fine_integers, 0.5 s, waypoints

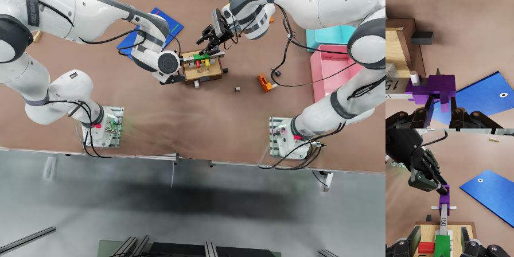R 346 6 202, -19 76 -62, 97 24 0, 57. L 297 156 152, 53 11 -84, -25 97 -3, 25. Camera -246 9 1035, 22 1 -98, 6 -100 0
34573,585,20208,-14372,-18459,-6957,5678,29695,15595,15243,-3367,25503,594,2481

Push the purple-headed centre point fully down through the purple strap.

34571,587,20209,-14370,-18461,-6959,5630,30016,14351,15676,-3392,25340,455,2499
